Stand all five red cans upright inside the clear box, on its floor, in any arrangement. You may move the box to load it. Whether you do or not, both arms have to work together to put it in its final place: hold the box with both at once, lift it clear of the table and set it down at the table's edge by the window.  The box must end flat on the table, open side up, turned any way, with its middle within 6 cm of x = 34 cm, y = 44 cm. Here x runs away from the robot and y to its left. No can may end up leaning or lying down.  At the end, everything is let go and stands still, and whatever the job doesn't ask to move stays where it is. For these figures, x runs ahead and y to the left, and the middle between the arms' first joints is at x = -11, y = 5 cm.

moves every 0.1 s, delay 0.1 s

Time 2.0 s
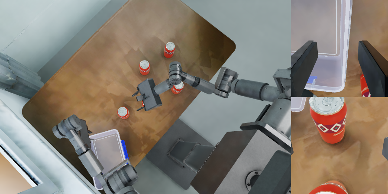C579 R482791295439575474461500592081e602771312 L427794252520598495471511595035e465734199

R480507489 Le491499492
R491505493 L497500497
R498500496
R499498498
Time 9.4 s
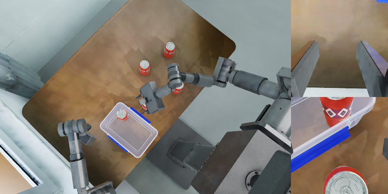C579 R497787296446582480465500594081e603767327 L422791253508600494581490443033e446722184

R544505522502502496500 L499509498500503500500e505509501
R531508517502501497500 L500503499e505507502
R512512507
R498514501
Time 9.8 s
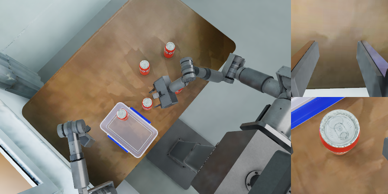C579 R511789303449585483468499595081e612769332 L421794251507600494580490441033e446723183

R497509499
R500503499
hold
hold
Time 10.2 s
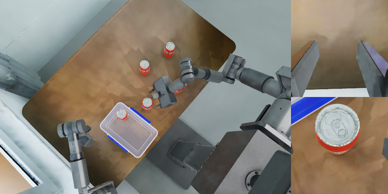C579 R510792303450585483468499595081e613770331 L421794251507600494580490441033e446723183

R496508498
R492515496
R487525493
R483531492
R488525493
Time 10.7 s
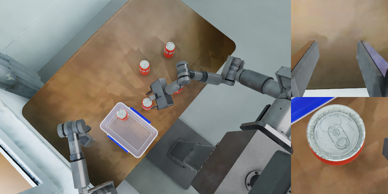C579 R504801301449585484468499595081e613771329 L421794251507600494580490441033e446723183

R492516495
R495510497
R497506497
R498503499500500499460
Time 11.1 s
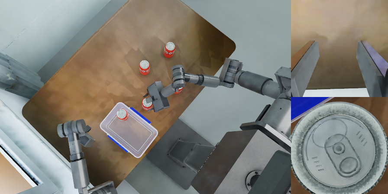C579 R501806299450585483468499595081e612772327 L421794251508600494580490441033e446723184

R500501499500500499460
R500500499500500500460
R500500500500500500460
R500490500500500500460
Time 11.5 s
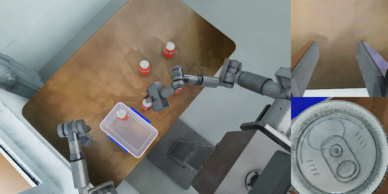C579 R501806299450585483468500595065e611771327 L421794251508600494580490441033e446723183

R500480500
R498460496
R497445492
R492442477
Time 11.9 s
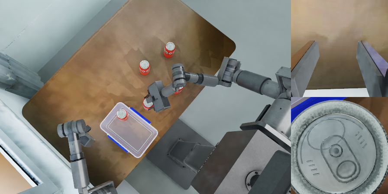C579 R502792297452586484468500595065e604768326 L421794251508600494580490441033e446723183

R490445464500498502490
R489456449500497502490
R488467441500497501490e463487466
R489480437500496501490e469489463
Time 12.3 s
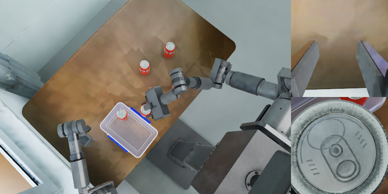C579 R499776282451586483467499594065e591762321 L421794251508600494580490441033e446723183

R488487436499497501490
R492493452
R495496468
R498498485e494495498
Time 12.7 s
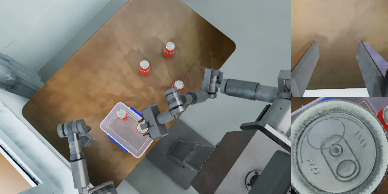C579 R495772259451585481464500593065e582759308 L421794251508600494580490441033e446723183

R500499495e497497505
hold
hold
hold
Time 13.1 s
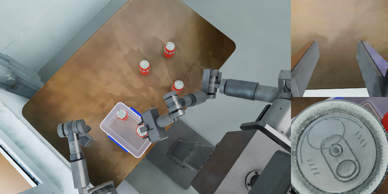C579 R495771258451585481463500593065e582759308 L421794251508600494580490441033e446723184

R500510500
R500520500
R502539501
R502554500e526519507
R504559500e526518507
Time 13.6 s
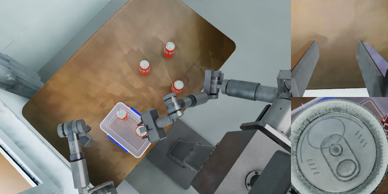C579 R495786257450585481463500593065e588763309 L421794251508600494580490441033e446723184

R503556502
R503540502
R504526501
R502515500
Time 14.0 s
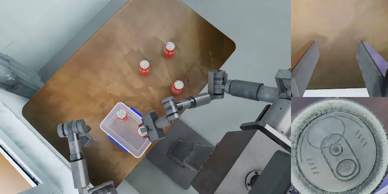C579 R495803258451585481464500593065e596769310 L421794251508600494580490441033e446723184

R501509500
R500504499500499500516
R500501499500499500516
R500489500500500500509
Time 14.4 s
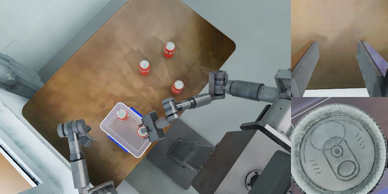C579 R496805257451585481463500593081e596769310 L421794251508600494580490441033e446723184

R500479500
R500467506500501501500e486489509
R501459511500502501500e485487512
R503470534500508503500
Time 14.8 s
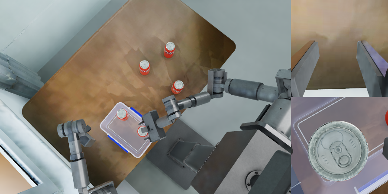C579 R496793260451585481464500593081e595767314 L421794251508600494580490441033e446723184

R507484553500513504500
R512495563500514503500
R513499564499515503500
R514502566500516502500
